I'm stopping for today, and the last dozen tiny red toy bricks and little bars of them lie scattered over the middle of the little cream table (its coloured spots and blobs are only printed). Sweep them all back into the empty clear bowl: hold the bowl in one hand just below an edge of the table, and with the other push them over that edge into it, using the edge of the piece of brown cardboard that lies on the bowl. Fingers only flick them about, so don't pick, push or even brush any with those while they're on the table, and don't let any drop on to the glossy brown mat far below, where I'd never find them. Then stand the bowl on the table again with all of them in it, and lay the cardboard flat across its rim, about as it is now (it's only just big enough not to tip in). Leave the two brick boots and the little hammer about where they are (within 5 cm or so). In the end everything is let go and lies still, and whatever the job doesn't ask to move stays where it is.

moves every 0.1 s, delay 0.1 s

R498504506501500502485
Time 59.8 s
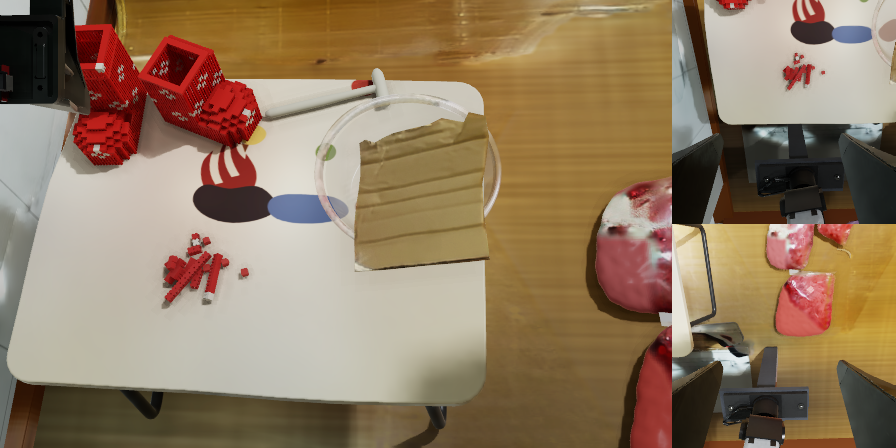C564 R573603321504588548600499492087 L435604327505589546600499492087

R497509512502501504485
R493517523503501508463
R489522530504502512471
R487523530503502514484
R484525529503502516491
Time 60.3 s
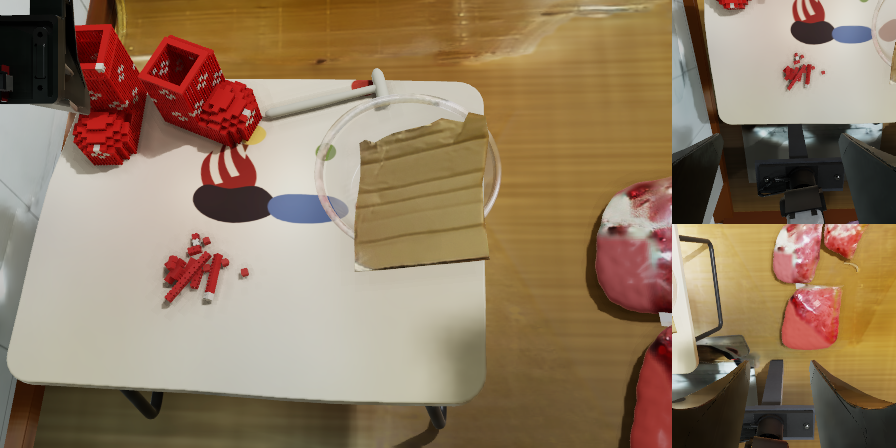C564 R572610330500586551599506491045 L435604327505589546600499492087

R482525529504502517492
R480527529504502518495
R483519519502502515500
R481520518501502516500
R480522522503501517500
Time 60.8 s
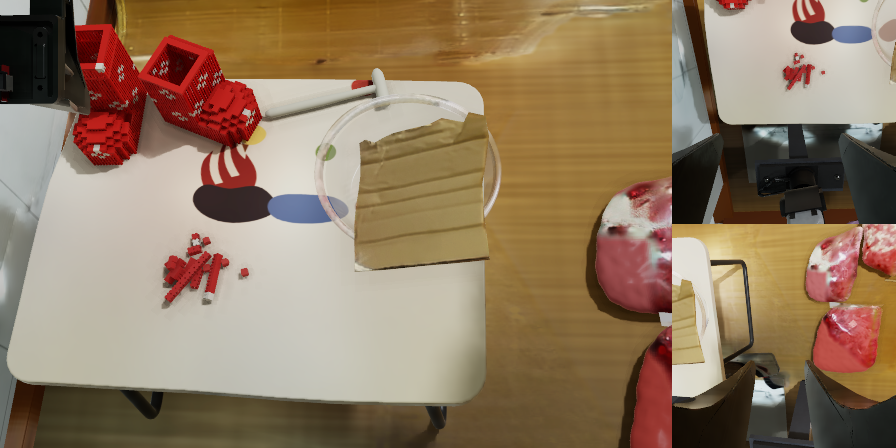C564 R568620341488583555597521489037 L435604327505589546600499492087

R477528526503501519500
R480522515500501516500
R478522513500500517500
R476522516502500518500
R474527517502500519500
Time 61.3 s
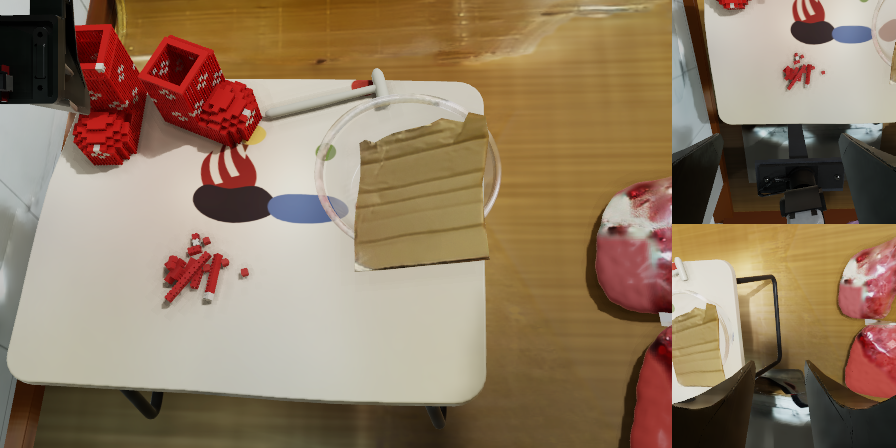C564 R563631350475577559592538489037 L435604327505589546600499492087

R470533512499499522500
R467534509499498523500
R469528506499498522500
R467528501498498523500
R466528499499497524500
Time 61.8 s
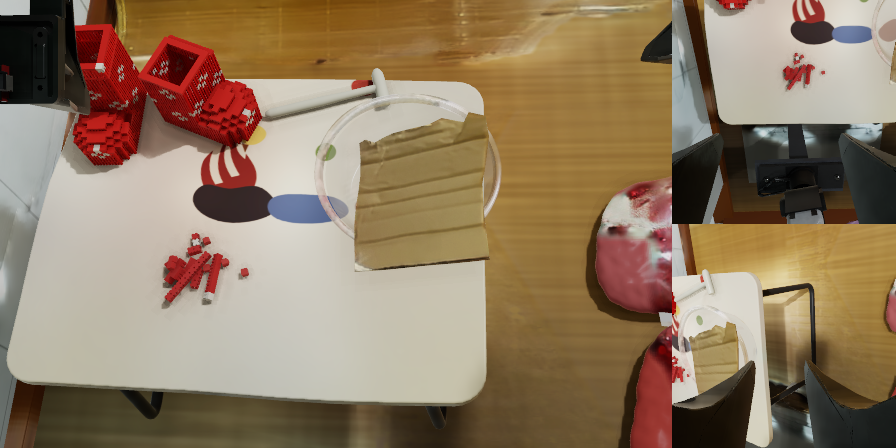C564 R555646355460568561581557490037 L435604327505589546600499492087

R468524496498497522500
R467524490496496523500
R465523487497495524500
R469519486497495521500
R468519479494494522500
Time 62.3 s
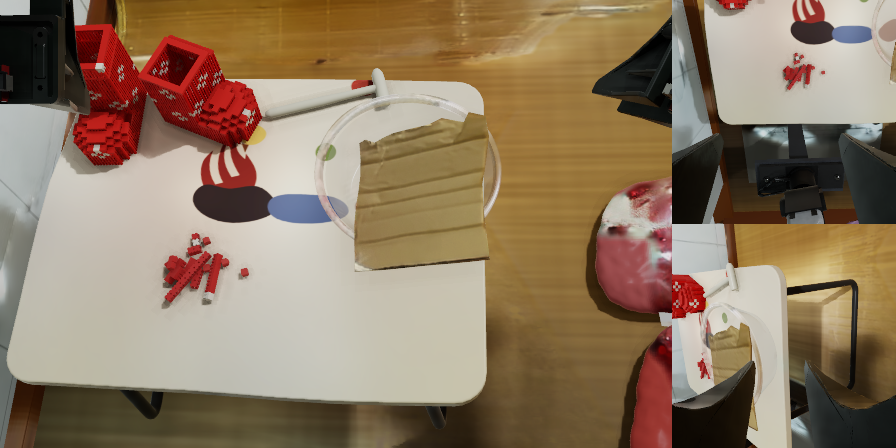C564 R545658352443557559566575491037 L435604327505589546600499492087

R467517476495494523500
R470513478496494521500
R469513471493493522500
R470510467494492522500
R472508467494492520500
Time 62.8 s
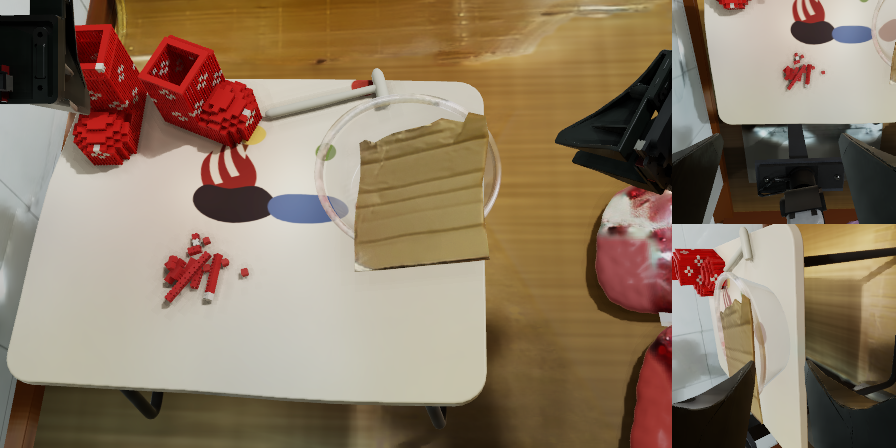C564 R537666344430545555549587491037 L435604327505589546600499492087

R472506463493492520500
R473503461494491520500
R474501460493491520500
R476499461492491519500
R479496464493491517500
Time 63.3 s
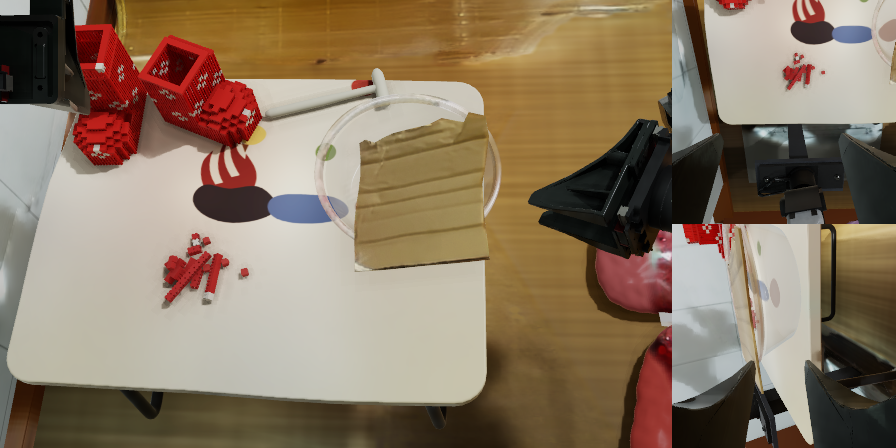C564 R529670330418532548531594489037 L435604327505589546600499492087

R483495469494492514500
R486495474495492512500
R488494478496493510500
R489495482497494509500
R491495484498495507500
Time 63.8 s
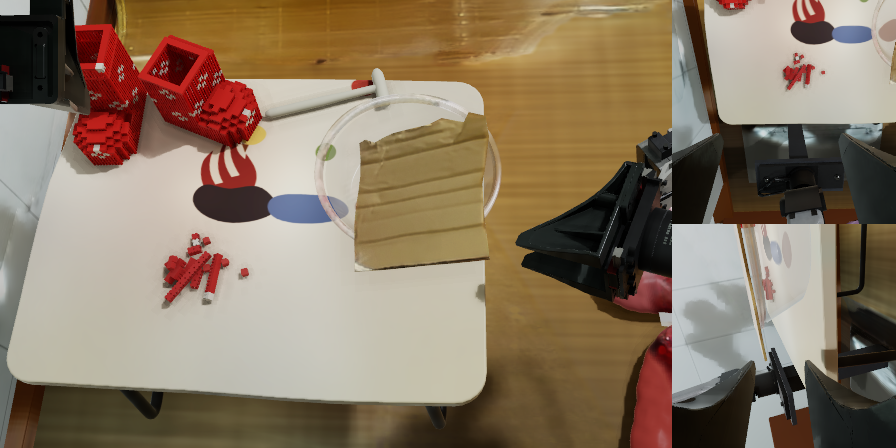C564 R525670321413525542521597486037 L435604327505589546600499492087

R492495485497495507500
R492495486497495506500
R492495487498495506500
R492496487498495506500
R494496489498496505500
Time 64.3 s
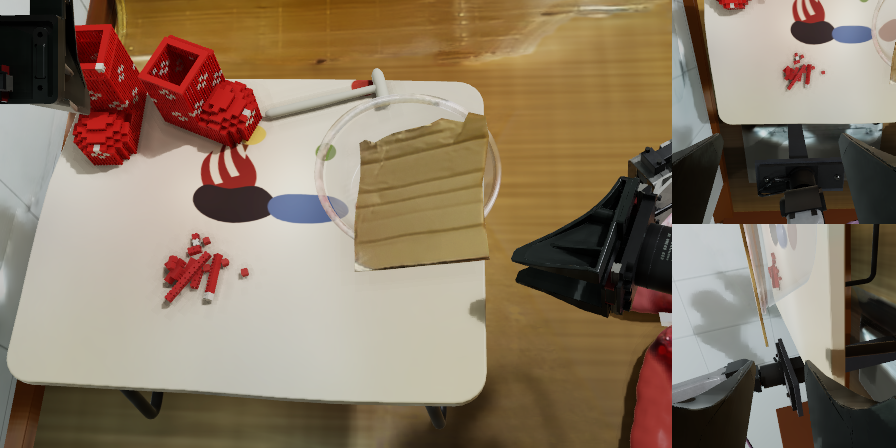C564 R524670318411522539517597485037 L435604327505589546600499492087

R495496491498496505500
R496495494499497504500
R496496495500497503500
R496496495499497503500
R496496495499497503500
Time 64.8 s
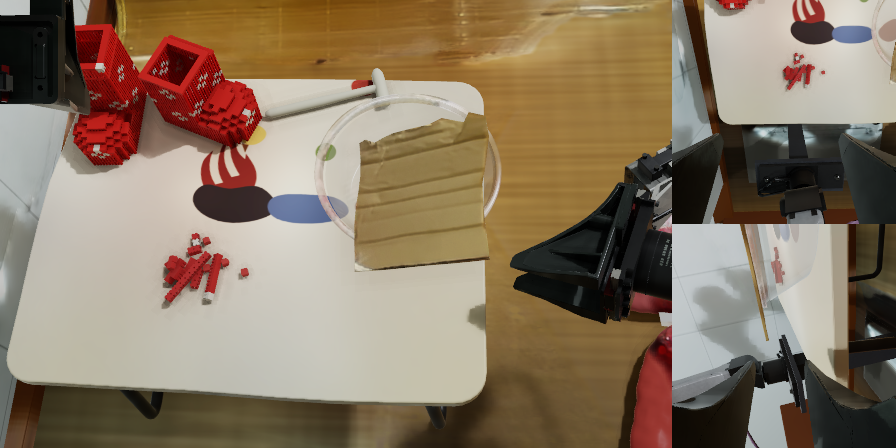C564 R523670317410521538515597484037 L435604327505589546600499492087

R497497496500497502500
R498498497
R499499498
hold
hold
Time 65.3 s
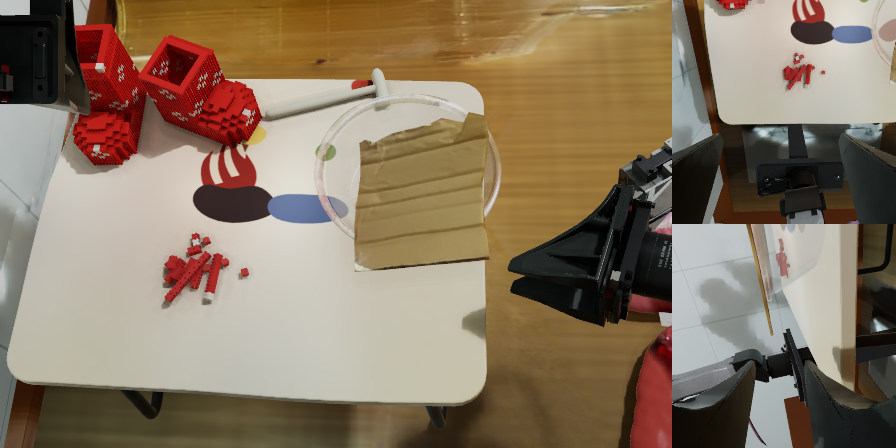C564 R522669315409519536513598483037 L435604327505589546600499492087

hold
hold
hold
R497500504501499500500
R494500506502497499500
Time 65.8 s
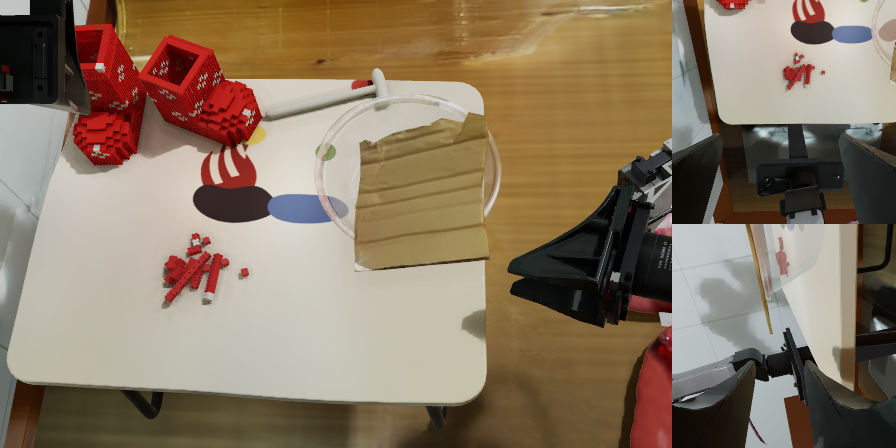C564 R522669315408519536514598484037 L435604327505589546600499492087

R488500511503494499500
R486499516505492499500
R488499516505493499500
R489499514504494499500
R490499512504495499500
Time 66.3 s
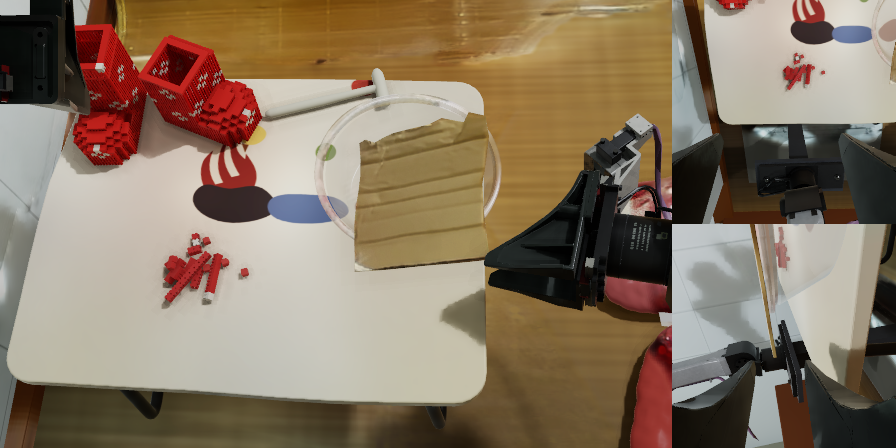C564 R516669318405518526516598489037 L435604327505589546600499492087

R491499511504495500500
R493499511504496500500
R493499510504497500500
R495499508503498500500
R495499508502498500500
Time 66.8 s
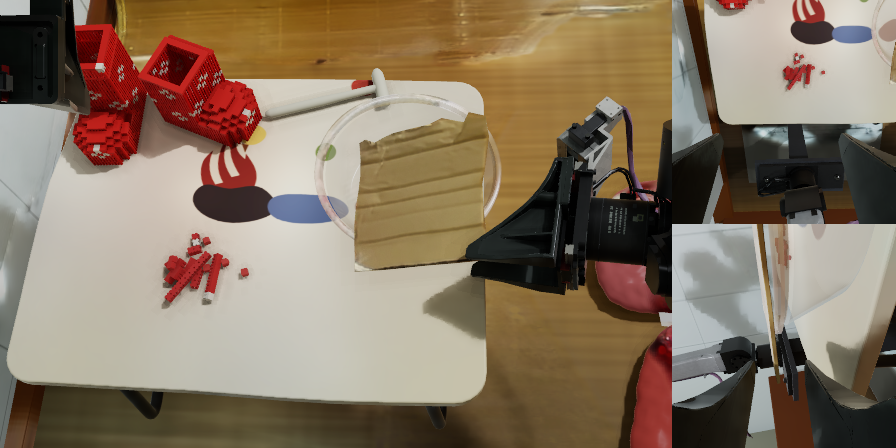C564 R512669320404517521516598494037 L435604327505589546600499492087

R495498509502498500500
R495498509502498500500
R497499508
R499499507
R500499506
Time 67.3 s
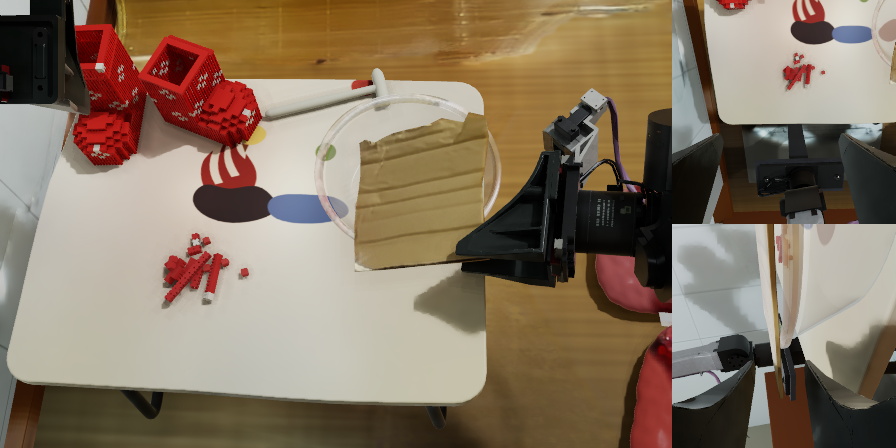C564 R510669321403517519517599496037 L435604327505589546600499492087

R501499506
R501499506
R500499506
R500499504
R500500502
hold
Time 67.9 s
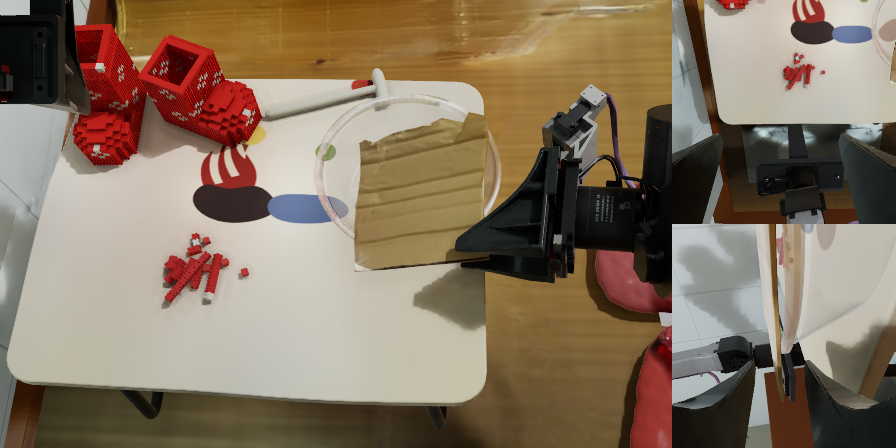C564 R510669322403517519516599496037 L435604327505589546600499492087

hold
hold
hold
hold
R500500500501500500481
R499500500501499500481
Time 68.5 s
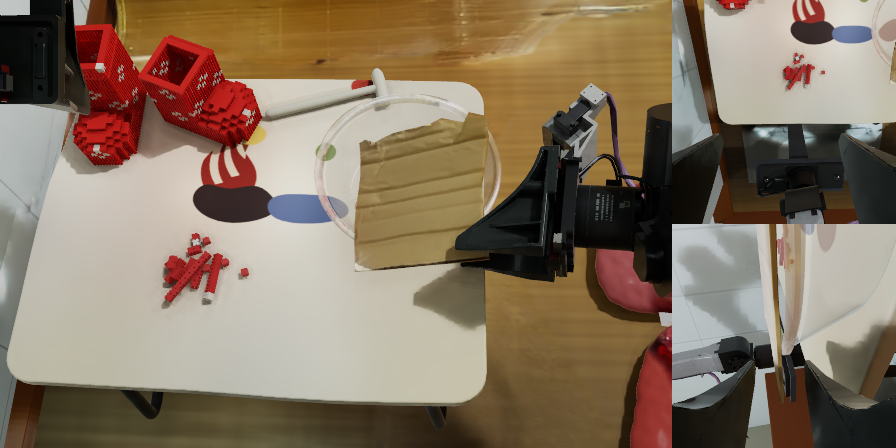C564 R510669322403517519516599497029 L435604327505589546600499492087

R499498499500499500481
R499496499500499500491
R500492499500500500486
R500488500502500500490
R500484501502500499495
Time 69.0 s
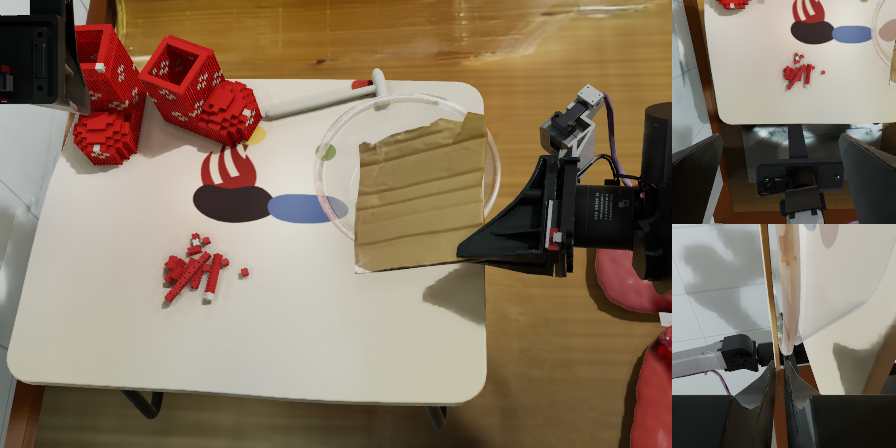C564 R510667321402515516514599496003 L435604327505589546600499492087

R501484502501502498500
R501479504508502497500 L503501502500503499489
R501474506513502497500 L507503503500505499489
R502475512519501494499 L515506507500512497478
R504478516523500492499 L522509510501518494483
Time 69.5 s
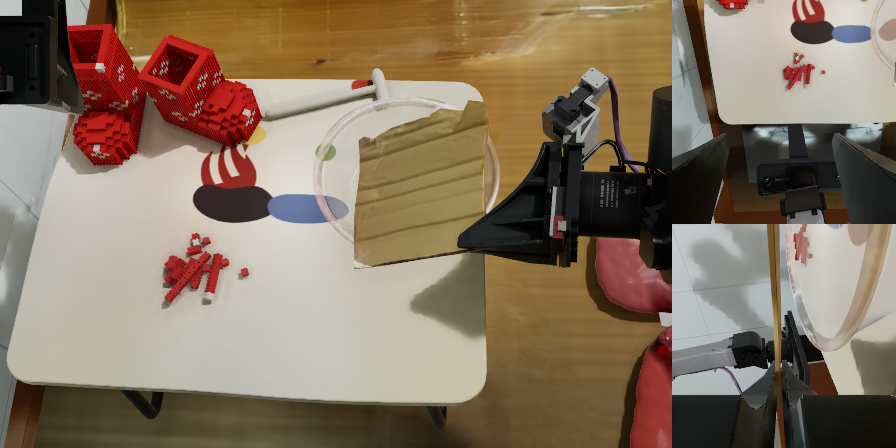C564 R510660322403516517516599497003 L436605327506589545600499490070

R506484523529499488499 L530511513501524493488
R508488526533498486499 L534512513502528492500
R510491526535497485499 L537511512503529491500
R511491525536495484499 L538511511503529490500
R512490522536494484499 L539509509504529490500
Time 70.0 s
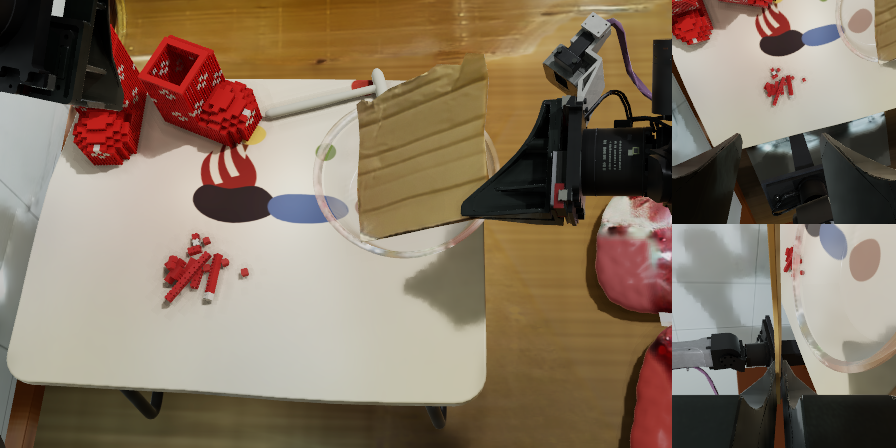C564 R512657329404524516527594520003 L446610332526587542592491462058

R514488522538493483499 L539509509504530489500
R515487519537491484499 L540508507505530489500
R515485517536490484499 L540508507506529488500
R515484515536488484499 L541507504507529487500
R516484513536487485499 L541506503507528487500
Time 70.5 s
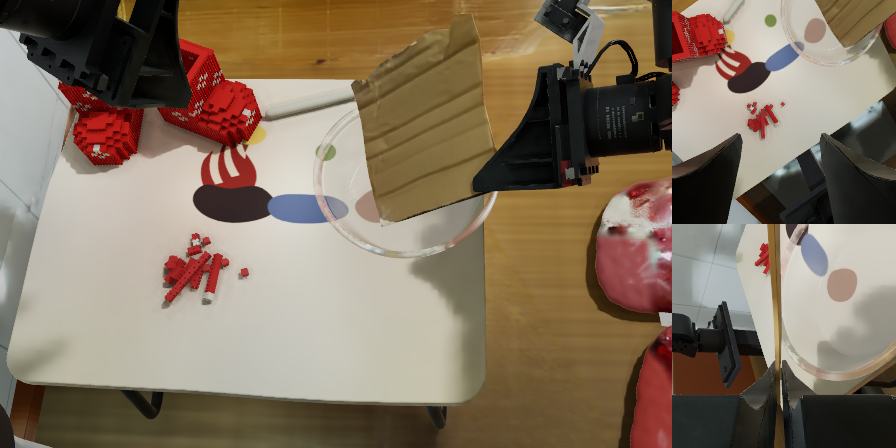C564 R514653333407535512536579550003 L459614336548581534573484434058

R517483511535486486499 L541505502507528486500
R517483509534485486499 L541504501508528486500
R517483507533484487499 L541504499508528485500
R518483505532484488499 L541502498509527484500
R517482502531483489499 L540501497509526484500
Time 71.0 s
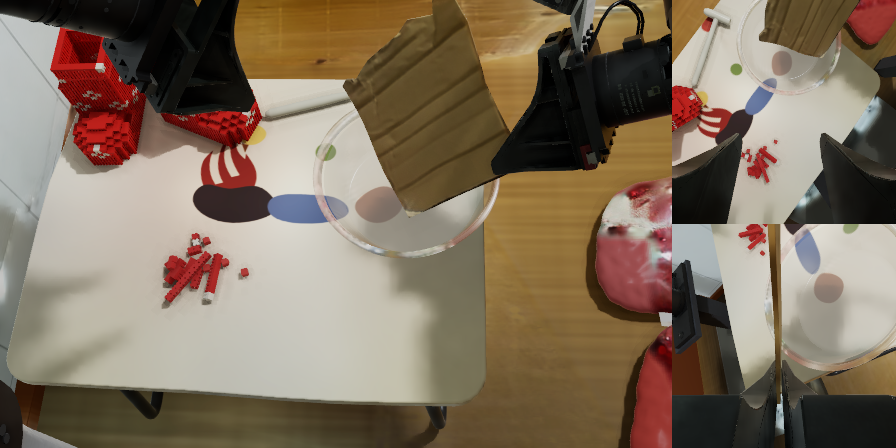C564 R518647333410544505531555578003 L472617338568570523547483413058

R517483501529484491499 L537500496509524484500
R515486503525487493499 L531499496507520486500
R513486502522488494499 L526498496507517487500
R512486500518489495499 L524497496506515488500
R511487499516490496499 L522497496505513490500
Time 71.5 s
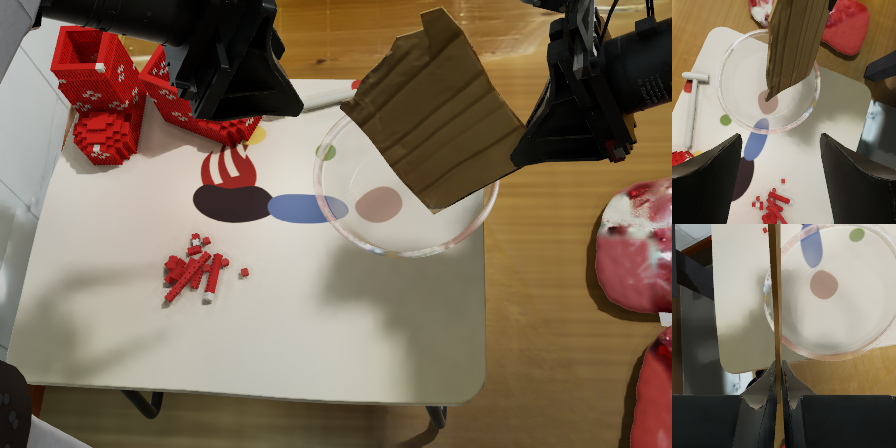C564 R520641331413549499518535592003 L481618337580559512525486404058

R510489500515492496499 L520498496504512490500
R510492501512494497499 L517498497504510492500
R510491499511495497499 L515498497503509492500
R510489498510494497499 L515498497503508492500
R509489497510494497499 L515498497503508492500
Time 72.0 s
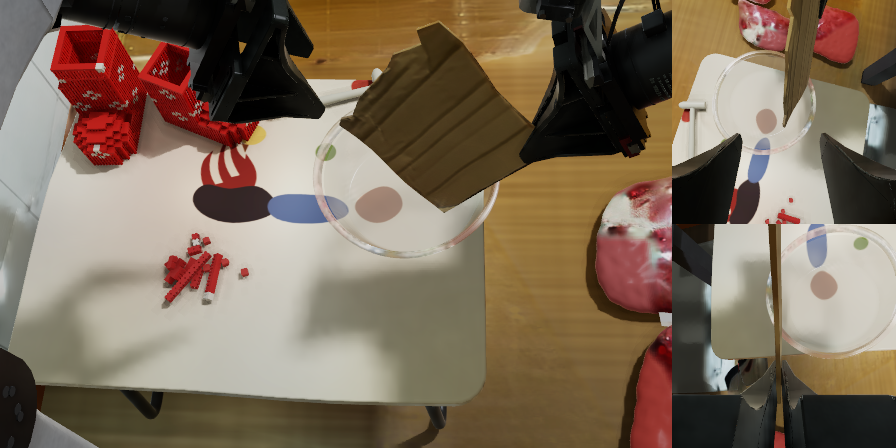C564 R521639330414551495509525596003 L485618337584554507515489402058

R508490501510496498499 L513499497502506494500
R508494501507498499499 L510498497501505495500
R507494501505500499499 L508498498501504495500
R507494501504501499499 L507498498501504496500
R507494501503501499499 L507498498500503496500
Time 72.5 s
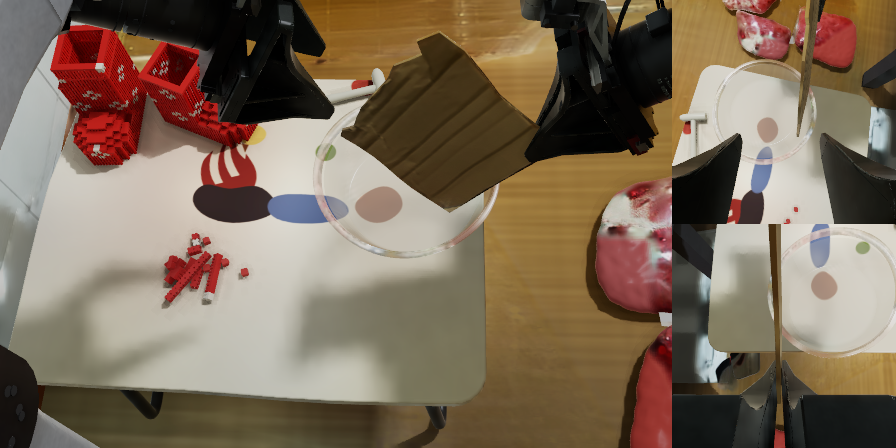C564 R522638330415552494505520598003 L487618337585552506512490401058

R507494501503501499499 L507498498500503496500
R505494500503501499499 L506499498500503497500
R503496499 L504499499500502498500
R501496499
R500497499
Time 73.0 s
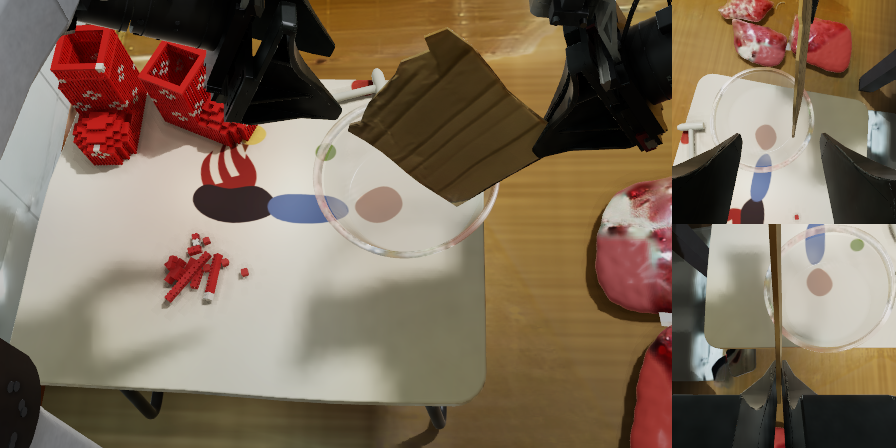C564 R524636330415553496506517598003 L489618337587549503509490401058

hold
hold
hold
L504502499500501501490
L509505498499502501490
L518511496497505502486
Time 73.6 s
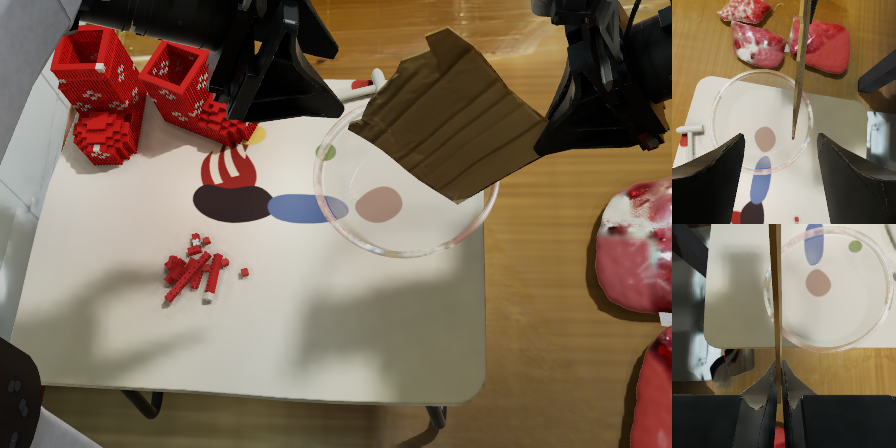C564 R524636330415553496506516599003 L490618336587549502507491401049

L521515495495506503491
L517513496495504504495
L513509498497502504500
L511505499499501504500
L510505500499501504500
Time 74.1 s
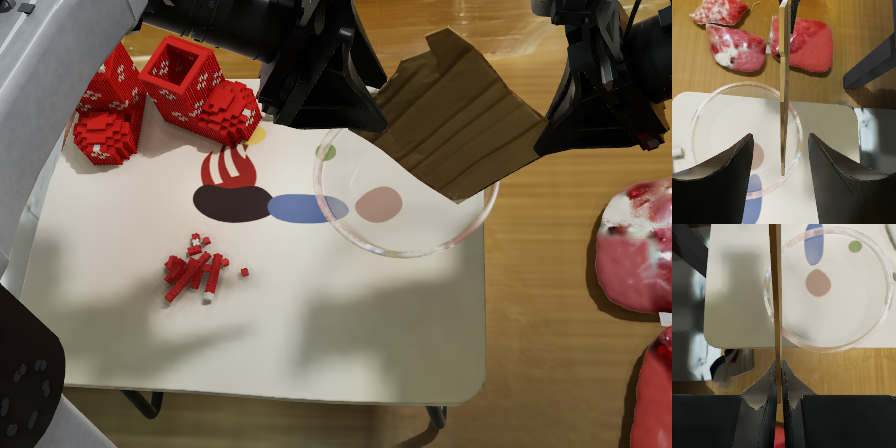C564 R524636330415553496506516599003 L499623333586550491498485401041

L508506501499501504500
L506505503499500503500
L504501504
L504499504501499503500
L505500503501500503500
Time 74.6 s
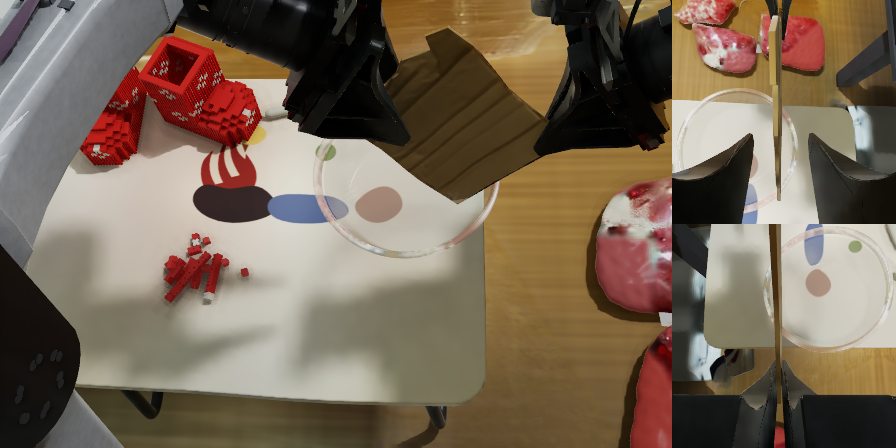C564 R524636330415553496506516599003 L502626332585551487495482402041

L506501503500500503500
L505500504501500503500
L502498505501499503500
L500496505502498502500
L499496505502498502500
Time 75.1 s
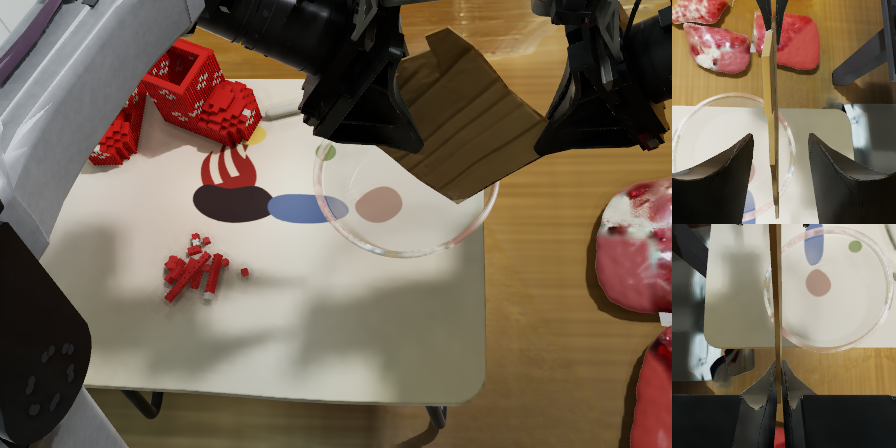C564 R524636330415553496506516598003 L504628331584552484493481402041

L498496505502498502500
L498496505502498502500
L498496505502498502500
L499496505
L499496503
L499498502
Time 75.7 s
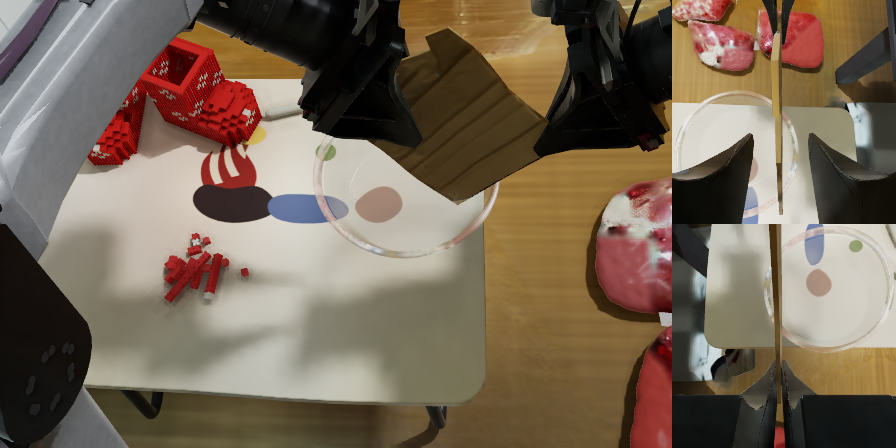C564 R524636330415553496506517598003 L504627332583553486494482402041

hold
hold
hold
hold
L500499500500500500460
L500499500500500500460
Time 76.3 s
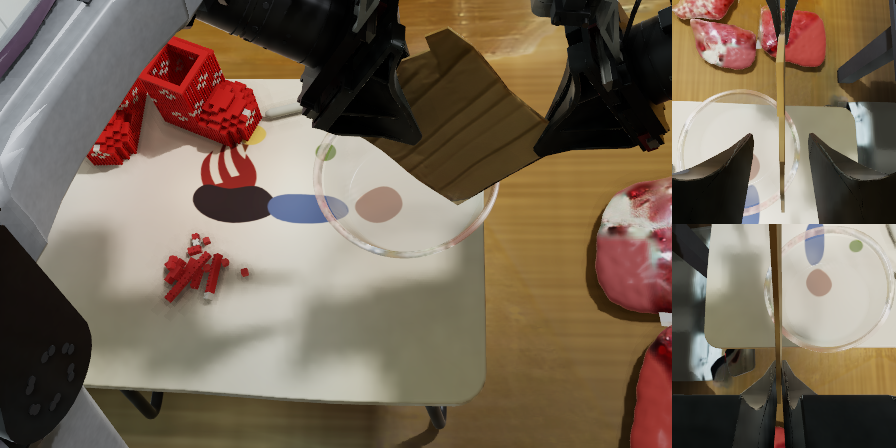C564 R524636330415553496506517598003 L504627333583554486495483402019

L500499500500500500482
L500500500
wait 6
R500501500500500500540
R500500500500500500540
R500500500500499500531
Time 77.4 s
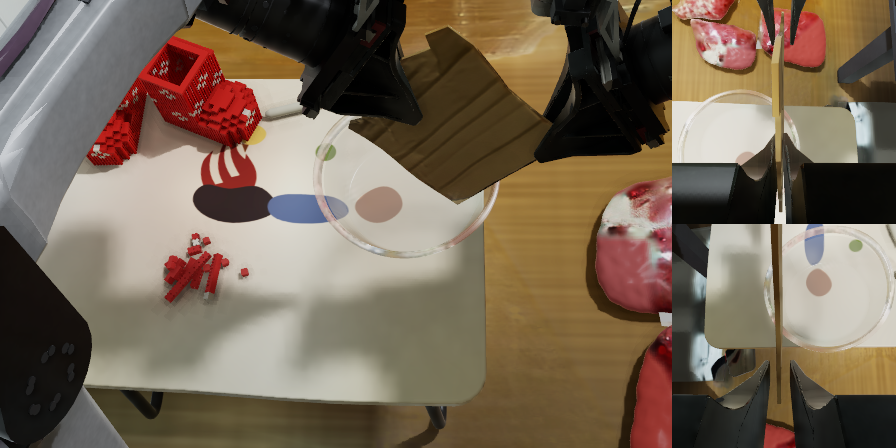C564 R524636330415553496506517598041 L504627333583554486495483402003

R500500500500500500506
hold
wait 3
L491495501501497499498
L483490503503494499498
L472487505502489502498
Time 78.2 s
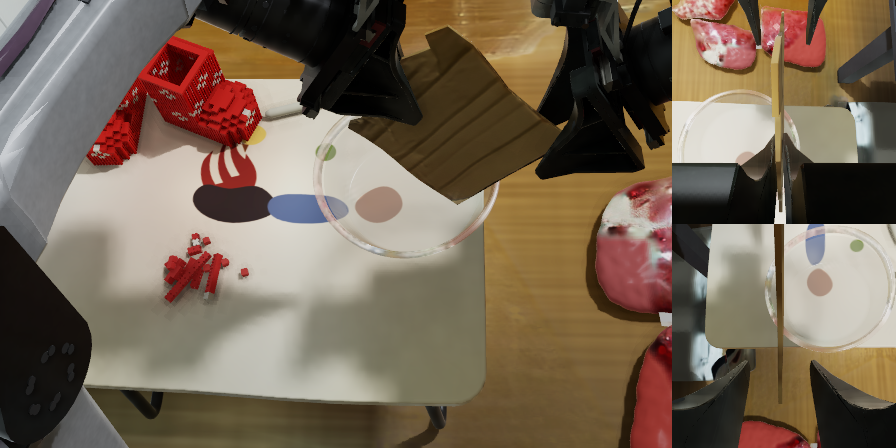C564 R524636330415553496506517598046 L503626333583554487496483402003

L462486505501485504498
R501502500497502499500 L461492504498483509498
R501503499494503497500 L462501502494482512498
R502507497489507494500 L464507501491481514498
R502509497485510491500 L463507502491480515498
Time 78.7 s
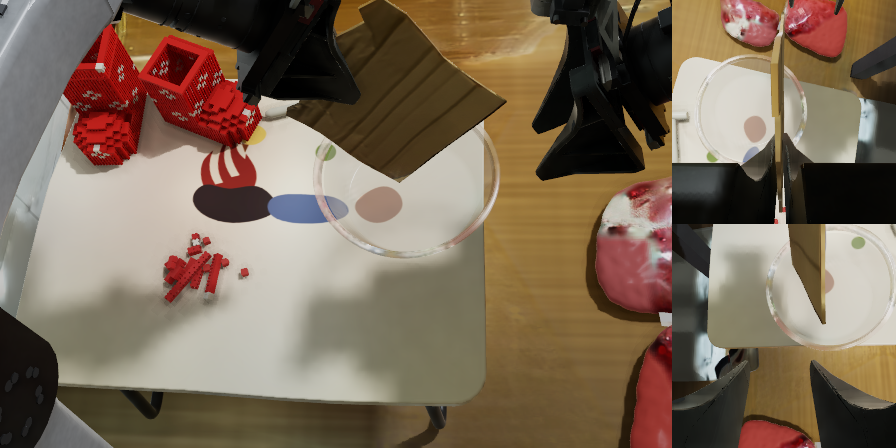C564 R524637330416554497509520598046 L490624336579562502518481404003

R503511495481513490500 L462505501492479515498
R501511493479514489500 L462503501493479514498
R500511493479515488500 L462502500494479514498
R500511493480516488500 L461503499494478514498
R500512494480518488500 L461505498494478514498
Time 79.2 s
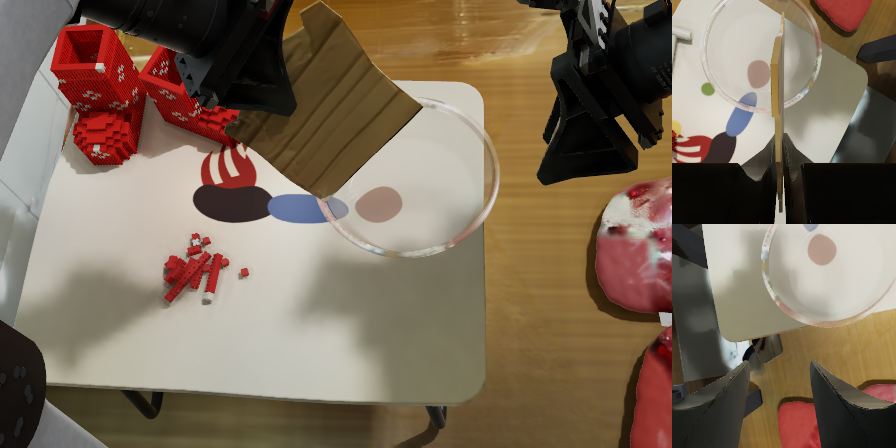C564 R525641330424565498529537588046 L476627337565575512545475414003

R501512494481519489500 L460507496494478514498
R500511495481520489500 L460511493493477514498
R500511495482520489500 L460514490492477514498
R499511497483521489500 L459516489492477514498
R499512497484522489500 L459516489492477514498
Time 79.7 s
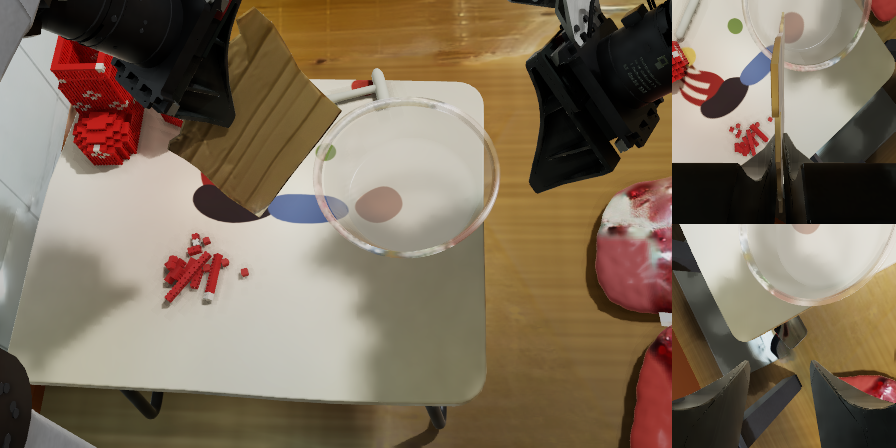C564 R526646330433574501554547570046 L463630337547586520570477432003

R498513498485523490500 L460517488493476514498
R498513499485523490500 L460518487494476514498
R498513500486524491500 L460519487494476514498
R498513501487524491500 L460519486495476514498
R497514501488525492500 L460520485495476514498
